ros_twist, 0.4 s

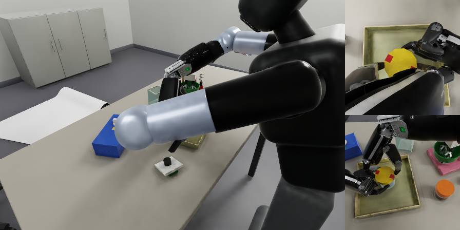R 331 41 63, -52 -7 -85, -14 99 0, 60, tips 1 5 146, -9 81 135, -10 40 76, -28 43 76, -45 48 72. L 324 42 39, 29 -92 -25, -95 -30 1, 51, tips -21 5 142, -11 70 130, 0 49 79, 16 48 69, 34 54 70. Camera -32 591 496, 49 -67 -56, -81 -59 0

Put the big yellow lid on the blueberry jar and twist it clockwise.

right_twist: {linear: {x: 0.000, y: 0.000, z: -0.008}, angular: {x: 0.00, y: 0.00, z: -0.01}}
right_gripper: {position: 0.016}
right_thumb: {thumb_x: 0.000, thumb_y: 0.000, thumb_z: 0.000}
right_index: {index_x: 0.000, index_y: 0.000, index_z: 0.000}
right_middle: {middle_x: 0.000, middle_y: 0.000, middle_z: 0.000}
right_ring: {ring_x: 0.000, ring_y: 0.000, ring_z: 0.000}
right_little: {little_x: 0.000, little_y: 0.000, little_z: 0.000}
left_twist: {linear: {x: 0.000, y: 0.001, z: 0.000}, angular: {x: 0.00, y: 0.00, z: 0.00}}
left_gripper: {position: 0.003}
left_thumb: {thumb_x: 0.000, thumb_y: 0.000, thumb_z: 0.000}
left_index: {index_x: 0.000, index_y: 0.000, index_z: 0.000}
left_middle: {middle_x: 0.000, middle_y: 0.000, middle_z: 0.000}
left_ring: {ring_x: 0.000, ring_y: 0.000, ring_z: 0.000}
left_little: {little_x: 0.000, little_y: 0.000, little_z: 0.000}
